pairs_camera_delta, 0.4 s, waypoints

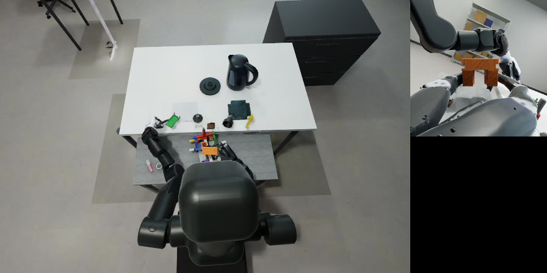R 42 79 1011, -99 -2 -11, 1 -100 1, 38, tips -2 95 168, -4 155 182, -10 98 117, -31 99 119, -48 100 120. L -269 -84 1178, 49 13 86, -52 -75 41, 11, tips -6 115 157, -7 155 165, 8 110 110, 33 113 109, 41 114 111. Camera 1092, -2 -40 -92

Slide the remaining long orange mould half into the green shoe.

R: position x=+0 y=+0 z=+0 rotation rx=+0.0 ry=+0.0 rz=+0.1 grip=-38 thumb thumb_x=+0 thumb_y=+0 thumb_z=+0 index index_x=+0 index_y=+0 index_z=+0 | L: position x=-3 y=-1 z=-2 rotation rx=-0.1 ry=-0.5 rz=-0.4 grip=-11 thumb thumb_x=+0 thumb_y=-1 thumb_z=+0
